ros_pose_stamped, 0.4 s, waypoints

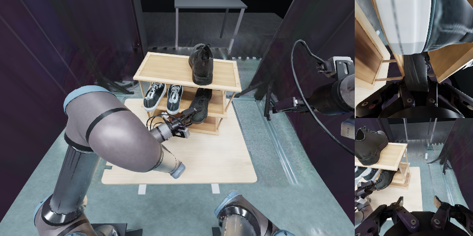R 370 -357 405, 47 2 -88, 0 -100 -2, 87. L 512 -105 226, 51 -86 9, -12 4 99, 61. Camera 81 10 746, 61 -1 -79, -1 -100 1
right_pose: {position: {x: 0.3702, y: -0.3572, z: 0.4054}, orientation: {x: -0.970, y: 0.002, z: -0.244, w: 0.012}}
right_gripper: {position: 0.0874}
left_pose: {position: {x: 0.5118, y: -0.1046, z: 0.2262}, orientation: {x: 0.657, y: 0.151, z: 0.225, w: 0.703}}
left_gripper: {position: 0.0608}

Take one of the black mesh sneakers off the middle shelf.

right_pose: {position: {x: 0.3702, y: -0.3573, z: 0.4056}, orientation: {x: -0.970, y: 0.003, z: -0.244, w: 0.012}}
right_gripper: {position: 0.0876}
left_pose: {position: {x: 0.5034, y: -0.1021, z: 0.2378}, orientation: {x: 0.657, y: 0.151, z: 0.225, w: 0.704}}
left_gripper: {position: 0.0213}
